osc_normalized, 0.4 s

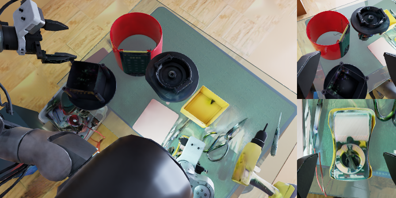R 184 -62 61, 36 8 -93, 24 -97 1, 82. L 153 353 332, 74 -37 -57, -43 -90 2, 82. Camera 100 25 765, 20 19 -96, 70 -71 0

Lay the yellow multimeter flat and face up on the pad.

[0.003, -0.006, 0.004, -0.005, 0.001, 0.002, -1.00, 0.000, 0.000, 0.000, 0.000, 0.000, 0.000, -1.00]
